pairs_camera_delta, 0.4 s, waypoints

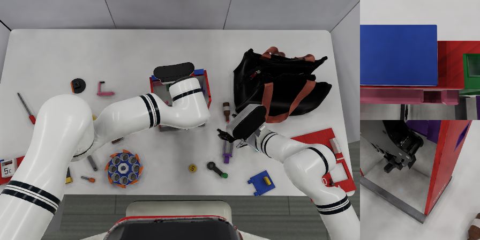R 150 15 812, -33 -20 92, 72 -69 10, 60. L 1 -27 813, -5 3 100, 99 -13 5, 13. Camera 866, 0 -25 -97

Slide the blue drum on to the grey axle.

R: position x=+0 y=+0 z=-1 rotation rx=+0.1 ry=+0.0 rz=-0.1 | L: position x=+0 y=-1 z=-1 rotation rx=+0.1 ry=+0.1 rz=+0.1 grip=+13
